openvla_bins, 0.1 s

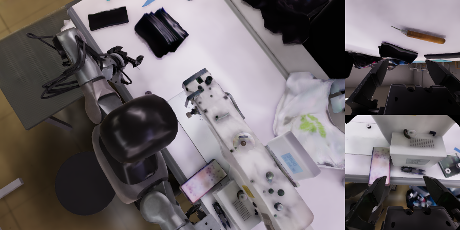R 108 318 914, 54 -25 81, 60 79 -15, 81. L -147 -221 1048, 38 -49 78, -90 -40 18, 82. Camera 1051, 0 -19 -98

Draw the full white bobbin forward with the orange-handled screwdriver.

128 128 128 128 128 128 255 127 128 128 128 128 129 255
